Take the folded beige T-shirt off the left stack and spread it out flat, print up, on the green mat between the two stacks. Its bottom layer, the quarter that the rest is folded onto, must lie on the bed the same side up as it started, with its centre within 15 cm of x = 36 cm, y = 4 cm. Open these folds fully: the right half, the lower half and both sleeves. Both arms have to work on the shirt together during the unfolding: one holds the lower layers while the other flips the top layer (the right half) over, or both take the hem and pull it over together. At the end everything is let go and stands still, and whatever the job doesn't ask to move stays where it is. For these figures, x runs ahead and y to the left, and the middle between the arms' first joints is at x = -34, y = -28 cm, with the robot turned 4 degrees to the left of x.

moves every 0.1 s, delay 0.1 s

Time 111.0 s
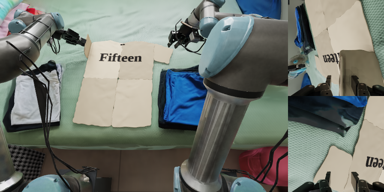C564 R535676413454589506413456480042 L411675421583555495449580530042

L499504502502499535500
L499504502502499535500
L498504502503500535500
L498504501503500535500
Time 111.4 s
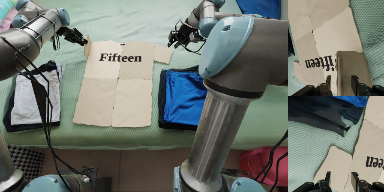C564 R535676413454589506413456480042 L410676421564577496427562531042

L494504501503500535500
L491504502502500535500
L486504502502500527500
L482504502501500518500
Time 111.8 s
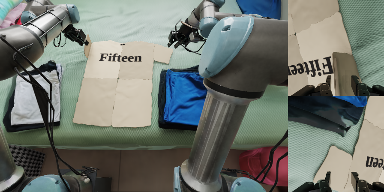C564 R535676413454589506413456480042 L409678421539592498413537532042

L479504502501500510500
L478505502500500505500
L478506502
L477508502500500500500
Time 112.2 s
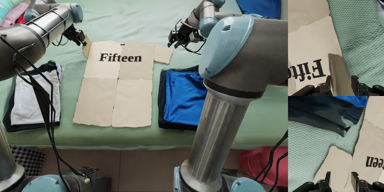C564 R535676413454589506413456480042 L405678422528596499409527532042

L477511501
L478512501500500498500
L479514501500500496500
L480515501499500494500
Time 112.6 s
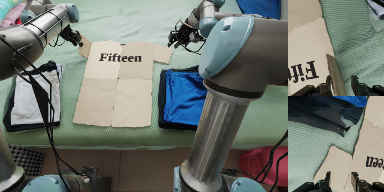C564 R535676413454589506413456480042 L399680422528596499409527532042

L481516501499500492500
L482517501499500491500
L483518501499500490500
L484519501499500490500
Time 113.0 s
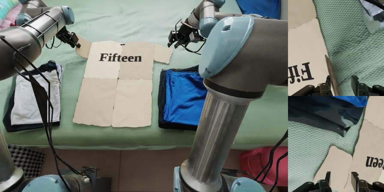C564 R535676413454589506413456480042 L394684422533594498411532532042

L485520501499500490500
L485521501499500490500
L487522500499500491500
L488523500499499492500
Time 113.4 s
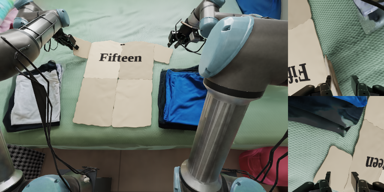C564 R535676413454589506413456480042 L390688423541591498414540532042

L489523500499499493500
L491520500500500494500
L489515501500500496500
L486510501
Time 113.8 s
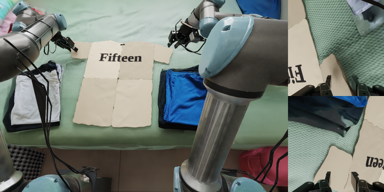C564 R535676413454589506413456480042 L388693423546589498416545531042

L483504501
L482499501
L483493501
L484488501
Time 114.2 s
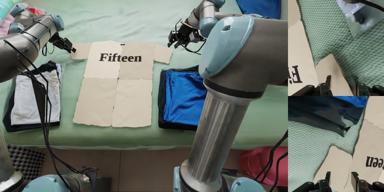C564 R535676413454589506413456480042 L384694423548588498417546532042

L488484500
L491481500
L494480500
L497476500
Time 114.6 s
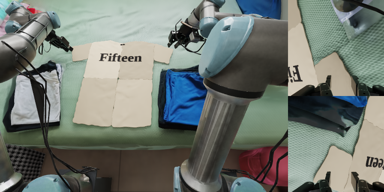C564 R535676413454589506413456480042 L381691423548588498417546532042

L498475501
L499475500
L500474501
L500474500
